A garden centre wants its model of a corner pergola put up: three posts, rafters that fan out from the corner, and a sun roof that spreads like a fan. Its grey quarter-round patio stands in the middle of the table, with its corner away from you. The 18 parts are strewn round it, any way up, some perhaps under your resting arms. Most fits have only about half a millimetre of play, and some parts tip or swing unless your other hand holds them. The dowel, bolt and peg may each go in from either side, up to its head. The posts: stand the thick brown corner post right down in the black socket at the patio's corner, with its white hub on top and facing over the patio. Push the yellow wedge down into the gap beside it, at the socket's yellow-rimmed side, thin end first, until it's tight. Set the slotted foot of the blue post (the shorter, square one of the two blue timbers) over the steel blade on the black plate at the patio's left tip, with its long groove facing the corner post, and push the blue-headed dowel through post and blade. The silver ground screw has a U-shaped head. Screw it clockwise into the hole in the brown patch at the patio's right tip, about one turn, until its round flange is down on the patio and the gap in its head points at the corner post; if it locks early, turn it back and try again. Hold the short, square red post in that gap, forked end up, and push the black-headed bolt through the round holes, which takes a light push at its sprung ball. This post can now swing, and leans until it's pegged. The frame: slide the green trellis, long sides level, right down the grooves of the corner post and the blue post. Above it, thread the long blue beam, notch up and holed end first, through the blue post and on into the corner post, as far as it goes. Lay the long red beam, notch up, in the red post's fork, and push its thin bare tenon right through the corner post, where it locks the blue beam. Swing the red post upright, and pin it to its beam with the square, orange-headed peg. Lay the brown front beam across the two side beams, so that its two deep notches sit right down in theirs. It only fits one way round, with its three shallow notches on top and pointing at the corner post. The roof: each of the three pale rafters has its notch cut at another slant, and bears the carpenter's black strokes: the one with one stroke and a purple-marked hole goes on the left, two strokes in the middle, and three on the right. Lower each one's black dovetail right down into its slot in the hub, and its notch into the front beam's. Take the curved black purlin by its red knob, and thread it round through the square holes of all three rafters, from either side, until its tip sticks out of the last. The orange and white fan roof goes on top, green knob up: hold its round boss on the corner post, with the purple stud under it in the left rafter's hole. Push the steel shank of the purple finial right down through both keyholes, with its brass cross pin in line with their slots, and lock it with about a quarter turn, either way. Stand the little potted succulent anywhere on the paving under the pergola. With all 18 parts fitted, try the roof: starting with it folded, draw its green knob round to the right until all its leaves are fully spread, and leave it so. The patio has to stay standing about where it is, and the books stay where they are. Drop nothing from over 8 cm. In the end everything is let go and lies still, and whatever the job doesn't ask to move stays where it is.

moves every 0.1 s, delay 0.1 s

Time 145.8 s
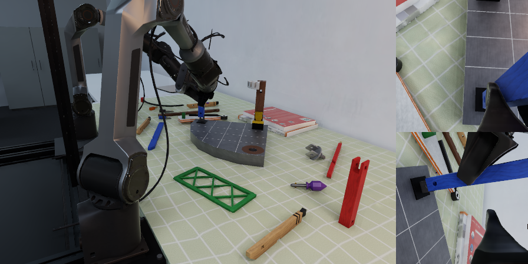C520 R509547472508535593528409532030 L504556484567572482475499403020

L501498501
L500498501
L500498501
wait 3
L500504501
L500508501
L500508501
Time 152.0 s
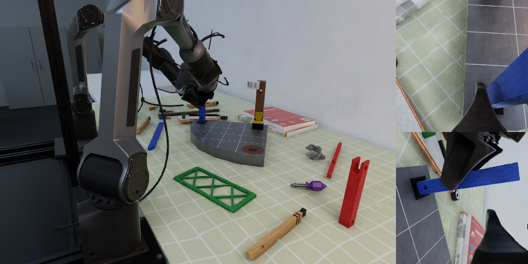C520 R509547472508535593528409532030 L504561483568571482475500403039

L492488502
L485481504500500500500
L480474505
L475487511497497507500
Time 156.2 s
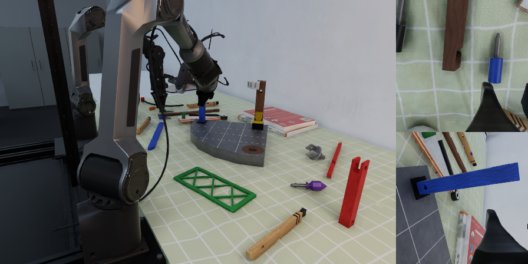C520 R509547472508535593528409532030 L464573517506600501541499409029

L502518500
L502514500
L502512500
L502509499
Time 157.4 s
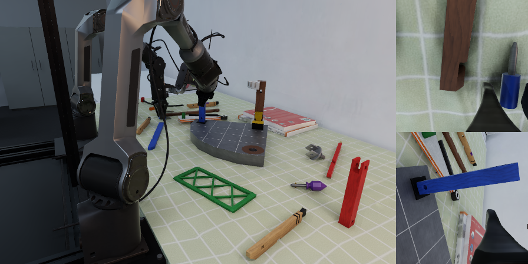C520 R509547472508535593528409532030 L464584518506600502542499409028

L501502498
L501502498
L502502498
L501501498
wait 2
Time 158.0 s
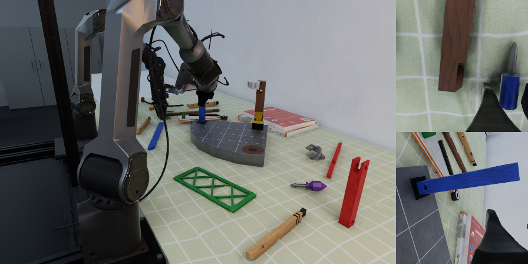C520 R509547472508535593528409532030 L464584518507600502542499409028

hold
L501500500500499499472
L501500500500499499472
L501500500500499500486
L500500500500500500487
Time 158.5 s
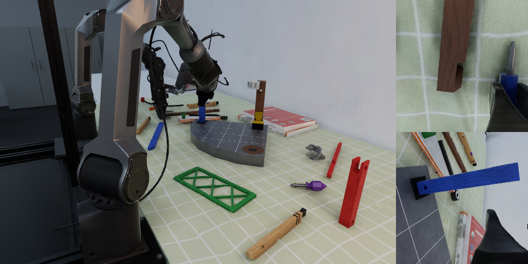C520 R509547472508535593528409532030 L465584518507600502542499409013

L500500500500500500487
L500500500500500500487
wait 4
R513501501500507504500 L499485500
R527503501499513508500 L499470500
R533504501498517510500 L510468490499496496490
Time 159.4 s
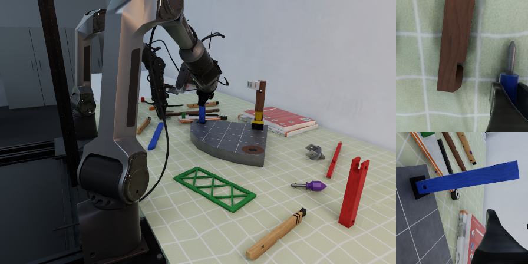C520 R510547472510535593531410530030 L465583518507600502543498410013

R535507500498517510500 L521472479499492492490
R531510499498515509500 L524480475498491490490
R529511498498515510500 L526482471497489489490
R529511497497515510500 L526483469496488488490
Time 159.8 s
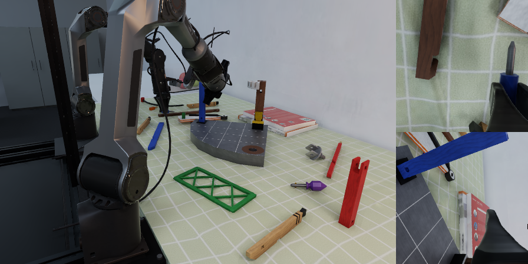C520 R519547472522537590544414525030 L470575512514599500549494413013

R526510497498513509500 L523485472496488489490
R526512496498514510500 L522484470495488489490
R526513495498515511500 L522483468494487488490
R523513495497513510500 L519484471495489489490
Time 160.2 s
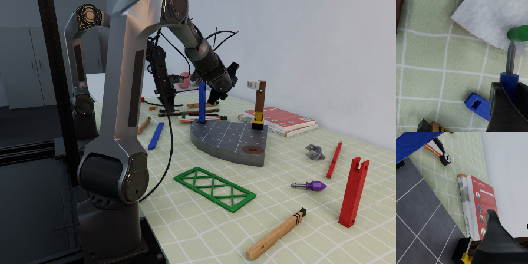C520 R526549471531541585556419518030 L477571502524597498559483421013

R523513494497513510500 L518483469493488489490
R523514493498514512500 L518482467492488489490
R520514494498512510500 L516484471493490490490
R519515493498513511500 L515483470492489490490
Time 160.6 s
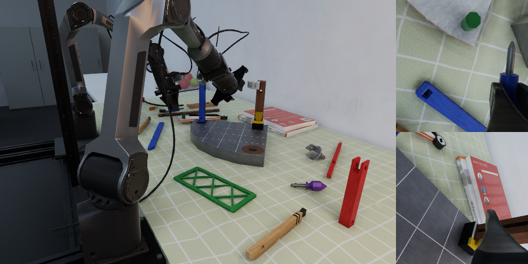C520 R532551469538547580567426511030 L483567492535594494566471431013

R519516492498514513500 L515482466490488489490
R516514493498511510500 L512484472491490491490
R516515492498512511500 L512483470490489491490
R516517492497514513500 L513483467488488490490
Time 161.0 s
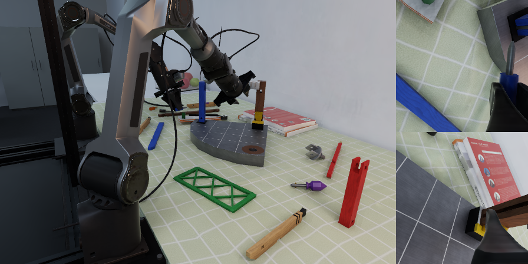C520 R536554467542552574575434503030 L486563483543590490570460442013

R513515493498511511500 L510485474491490492490
R512516492498512512500 L511487474490489491490
R512518491498513514500 L513488471488488490490
R511520491498515517500 L519495471488485488490
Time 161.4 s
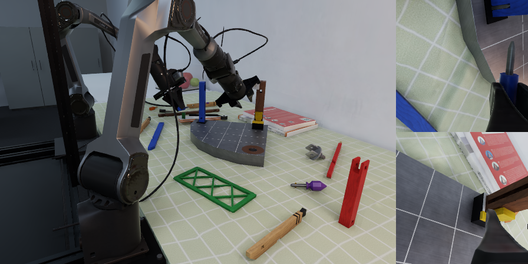C520 R539558464544560567584446493030 L490560473552584485573447457013

R509521490498515519500 L524501474489483488490
R506522490497515520500 L527511486495482488490
R504522490497514520500 L527521496500482489490
R501521491497513520500 L523527505506483489490
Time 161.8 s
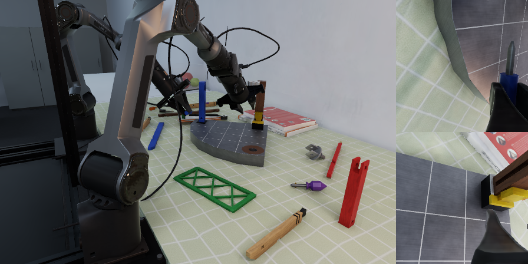C520 R540563462542569559591464478030 L496562466564576487572435477013

R498521492498513520500 L519528510509484489490
R495520493498513520500 L515518517508489491490
R493519494498512521500 L513509523506493494490
R491517495498511521500 L509501516503498496490
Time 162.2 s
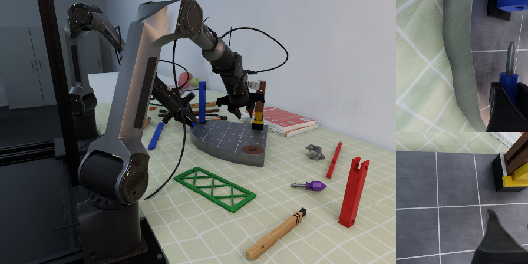C520 R538567460535578553593481467030 L501571469571571503570431483013

R489516496498511522500 L506498509503500498490
R487515497499511522500 L504497503
R485514498499510522500 L503497502
R483511499499509522500 L503497501
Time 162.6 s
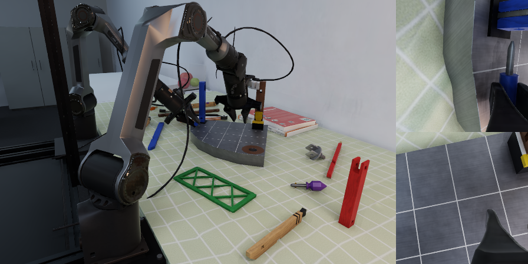C520 R532570459520585549589505454030 L502571472572569506569430483013

R481509501499508523500 L503497501
R480507502499507523500 L504497501
R479505502499506524500 L504497501
R479503502499505523500 L503497501
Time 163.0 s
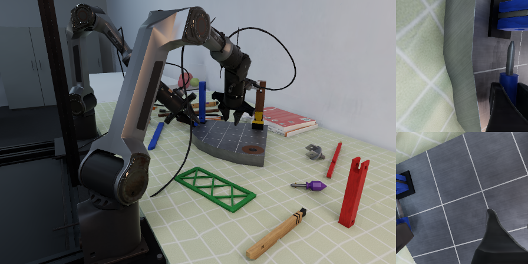C520 R526571460505588548581524447030 L502571472572569506569430483013

R481502502499504520500 L503497501
R484501502499503516500 L503497501
R487501502499503513500 L503497501
R491501501499502511500 L503497501
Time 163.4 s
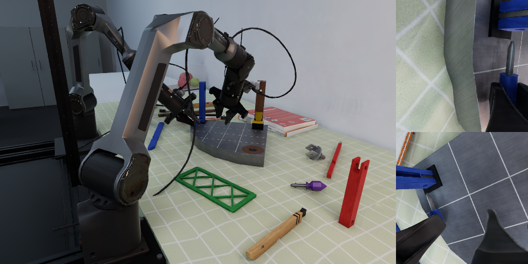C520 R518569462487586549570543443030 L502572472572569506569430483013

R493502501500501510500 L504497501
R494502500500501509500 L503497501
R494502500499501508500 L503497501
R494501500499501508500 L503496501
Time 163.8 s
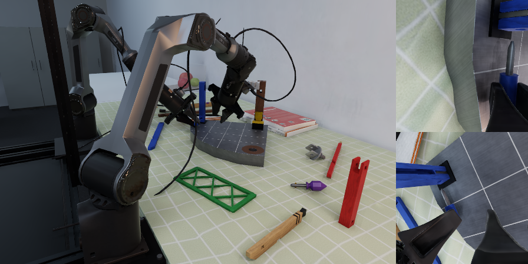C520 R515567463479584550564551442030 L502572472572569506569430483013

R496502500499500506500 L503496501
R499504499499500504500 L503497501
R501505499 L503497501
R502505498 L504496501
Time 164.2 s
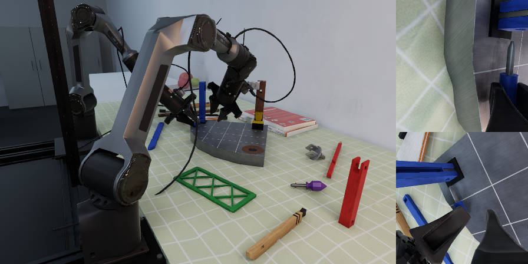C520 R513566464475583550561554442030 L502572472572569506569430483013

R502505498 L503496501
R502505498 L503497501
R502505498 L503497501
R503505498 L504496501
R502505498 L503496501
R502505498 L503497501
R503505498 L504497501
R502505498 L504496501
R502505498 L503496501
R502505498 L503496501
R502505498 L504496501
R502505498 L503496501
R502504499 L503497501
R501503499 L503497501
L504496501
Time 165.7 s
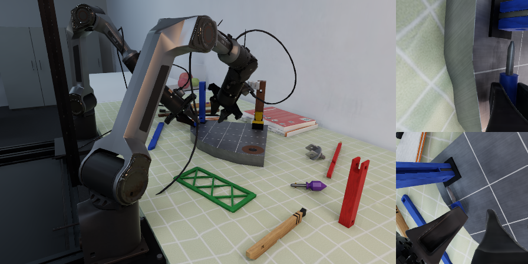C520 R513567464474583550560554441030 L502572472572569506569430483013

L503496501
L503496501
L504496501
L503497501
L503496501
L504496501
L504496501
L503496501
L503496501
L504497501
L503497501
L503496501
L504497501
L504497502500501500490
L504497502
L504497501
L504496499
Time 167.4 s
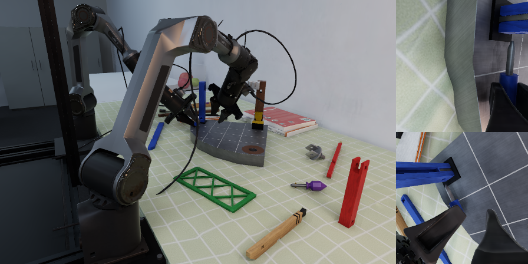C520 R513567464474583550560554441030 L502572473572569507569430483013

L504497499
L504497499
L504497500
L503497500
L504497499
L504497499
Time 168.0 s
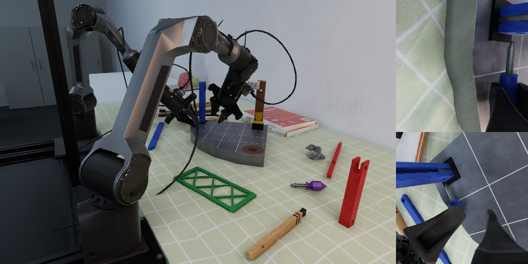C520 R513567464474583550560554441030 L502572473572570506569430484013

L503497499
L503497499
L503497499
L503497499
L503497499
L504497499
L503497499
L503497499
L503497499
L503497499
L503497499
L503497499
L502498500
L502498500
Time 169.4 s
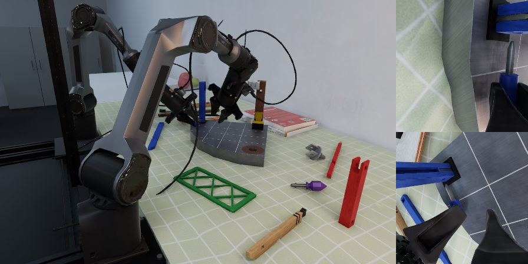C520 R513567464474583550560554441030 L503571473572569506569430484013

L502498500
L502498500
L502498500
L502498500
L501499500
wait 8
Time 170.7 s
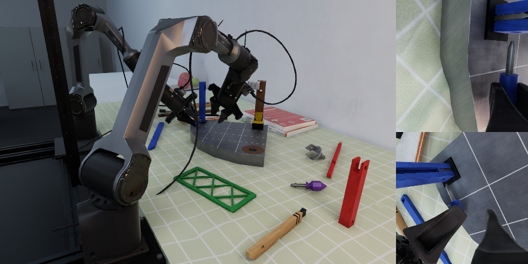C520 R513567464474583550560554441030 L503571473572569506569430483013

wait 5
L501499501501500499490
L501498501
L501498501
L501499501
L501498501
L501498501
L501498501
L501498501
L501498501
L501498501
L501498501
L501499501
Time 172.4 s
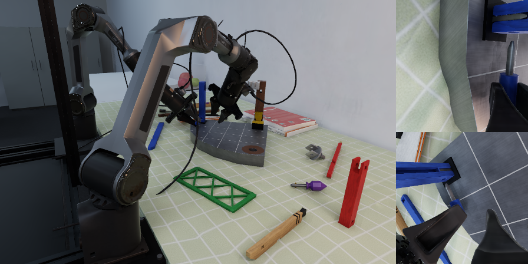C520 R513567464474583550560554441030 L503571473572569506569430482013

L501499501
hold
hold
hold
hold
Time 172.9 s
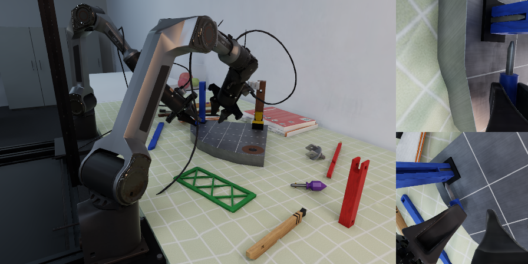C520 R513567464474583550560554441030 L503571473572569506569430481013

hold
hold
hold
hold
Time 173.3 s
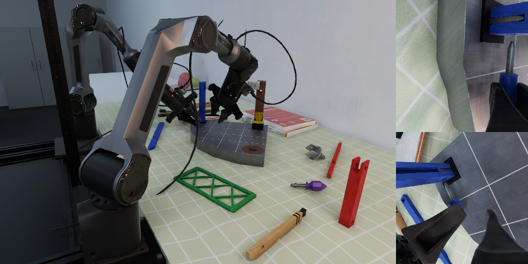C520 R513567464474583550560554441030 L504571473573569506568429482013

hold
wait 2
L501500503
L501501506
L501501506
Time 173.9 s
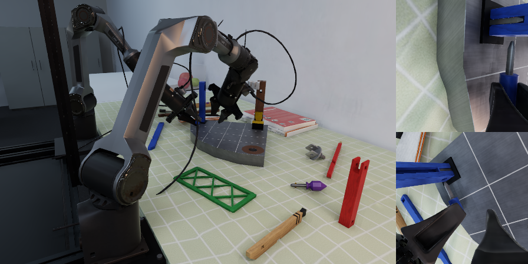C520 R513567464474583550560554441030 L504570474573568507568429482013

L501501506499501500490
L502501506
L501501505
L501501503
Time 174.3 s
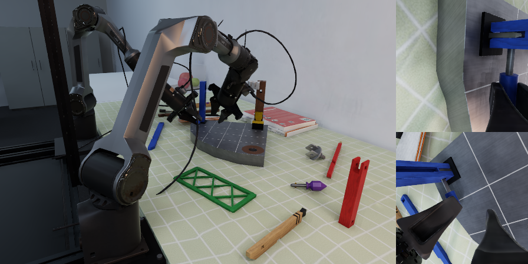C520 R513567464474583550560554441030 L504570476573568506568428483013

hold
hold
hold
hold
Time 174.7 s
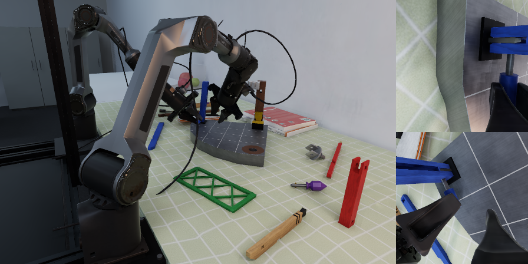C520 R513567464474583550560554441030 L504570477573568506568428483013

hold
hold
hold
hold
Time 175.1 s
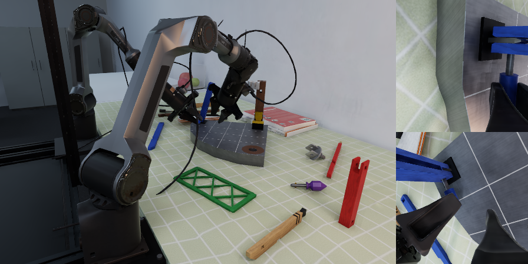C520 R513567464474583550560554441030 L505570477573568506568429482013

L500501502
L500501505
L501501507
L502501509
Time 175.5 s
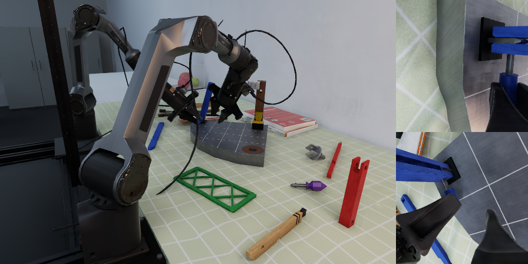C520 R513567464474583550560554441030 L504570477573568505568429482013

L502501508
L502500506
L501499503
hold
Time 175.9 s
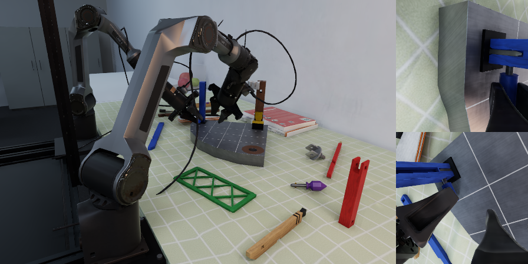C520 R513567464474583550560554441030 L505571479573569506568429482013

hold
hold
hold
L501500502
L501500505
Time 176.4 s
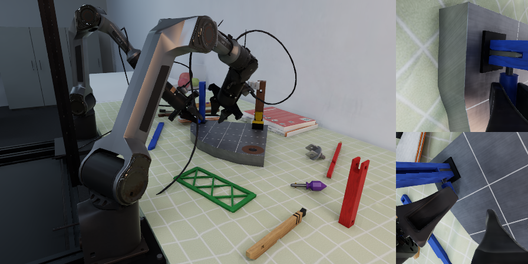C520 R513567464474583550560554441030 L505571479573569506568429482013

L502500506501501500490
L502500507
L501500505
L500500502
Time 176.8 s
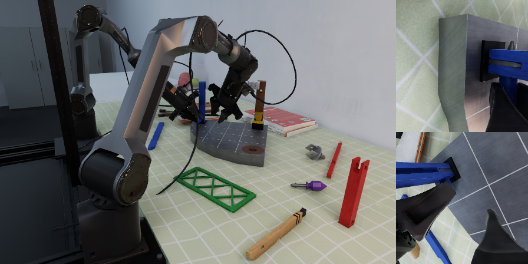C520 R513567464474583550560554441030 L505571481573569506568429481013

L501500502
L501500502
L501500502
L501500502
L501499503
L501499502
L500500502
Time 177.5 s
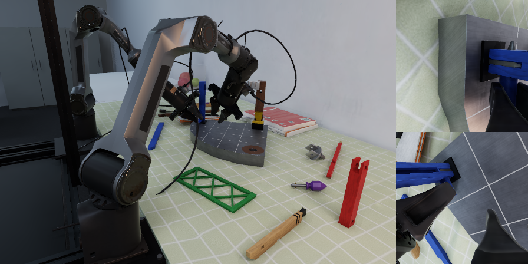C520 R513567464474583550560554441030 L505571481572569505568430481013

L500500502
L500500502
L500499502
L500500502
R514499494499507497513 L500500500500500500514
R529499488498514495513 L500501498500500500510
R528498488499514495507 L500501498500500500507
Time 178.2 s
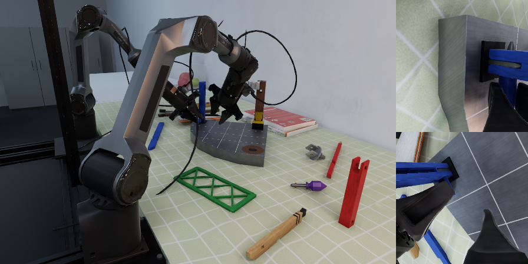C520 R514568463475584549559553439039 L505571481572569505568430481019

R535494486500516493500 L499501497
R538492485500518492500 L499501497
R532492488500515493500 L499500497
R535492486501516494500 L496497497
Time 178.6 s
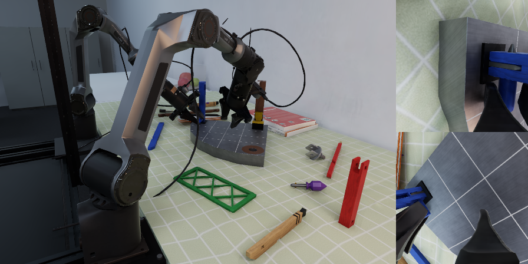C520 R523569458486586550551549430043 L506571481572569506568430481023

R537492483501517494500 L492494497
R533492485501516494500 L491493497
R536493483501517495500 L485489496
R538494482501518495500 L479486495
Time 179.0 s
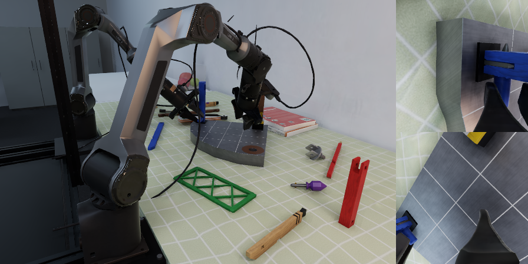C520 R535569453500587550538546420043 L505569481573568506568429481023

R535494483501516496500 L479487495
R537495481501516497500 L485492496
R539496480501517497500 L490498496
R536497481501516498500 L493500497
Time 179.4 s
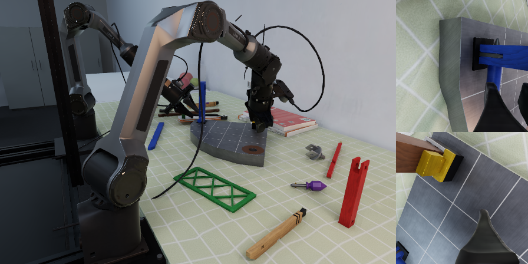C520 R546569447510587549524545414043 L501565481573568506568429481023

R537498480502517498500 L494501497
R538500478502517499500 L494501497
R536501480502516499500 L494501497
R536503477501517499500 L494501497
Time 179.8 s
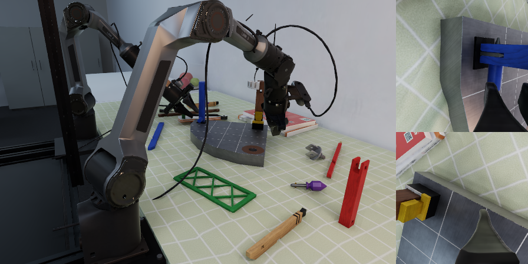C520 R557569440518586547508546412043 L500565481573568506568429481023

R536503478501516499500 L495500497
R535501479502515499500 L495500496
R526498486502511498500 L495500497
R522497488501509497500 L495500497
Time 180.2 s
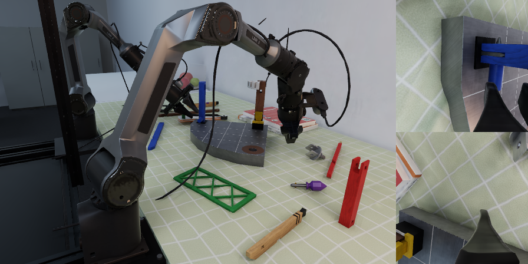C520 R567571432524587543491546412043 L500565481573568506568429481023

R520496490501508497500 L495500497
R520497490501508497500 L495500497
R519497491502507497500 L495500497
R517496493502506497500 L495500497
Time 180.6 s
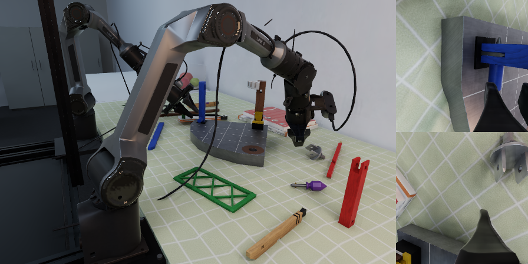C520 R572572428527587541484547413043 L500565481573568506568429481023

R515496494501505497500 L495500497
R514496495501505498500 L496500497
R514496495501505497500 L497501498
R514496494501505497500 L499501498
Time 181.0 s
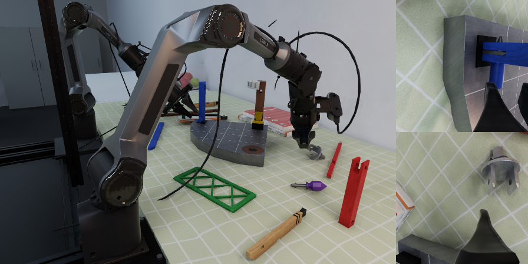C520 R574572426529587541480547414043 L499565481573568506568429481023

R512496496501504497500 L499500498
R510496498501502497500
R508496500501501497500
R507495500500501497500
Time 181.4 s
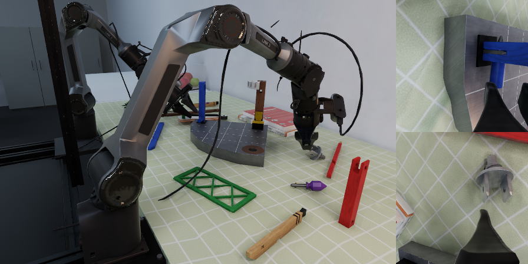C520 R576572424530587540477547415043 L499565481573569506568429481023

R507495501500501497500 L499501498
R507495501501501497500
R506496501501501497500
R506496501
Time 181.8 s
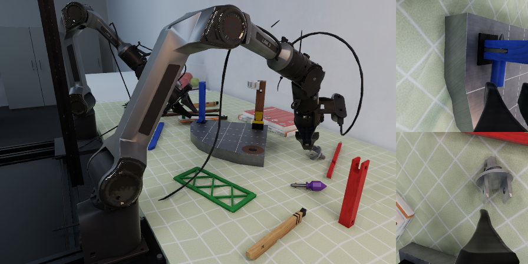C520 R577572424530587540476547415043 L499565481572569506568430481023

R506496501
R506496501
R506496501
R505496501
R505496501
R505496501
R505496501
R505496501
R505496501
R504497501
